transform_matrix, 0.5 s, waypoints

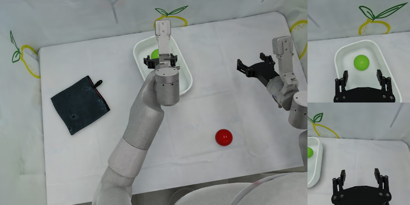R 460 -210 169, 80 14 -58, 17 -99 0, 71. L 521 76 127, 65 -1 -76, -2 -100 0, 70. Camera 151 136 970, 25 -2 -97, -12 -99 -1
right matrix: 0.571 0.167 0.804 0.460 0.094 -0.986 0.138 -0.210 0.816 -0.004 -0.578 0.169; gripper: 0.071
left matrix: 0.758 -0.025 0.652 0.521 -0.021 -1.000 -0.014 0.076 0.652 -0.003 -0.758 0.127; gripper: 0.070

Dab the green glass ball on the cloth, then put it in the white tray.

left matrix: 0.758 -0.029 0.652 0.511 -0.023 -1.000 -0.018 0.075 0.652 -0.001 -0.758 0.135; gripper: 0.071
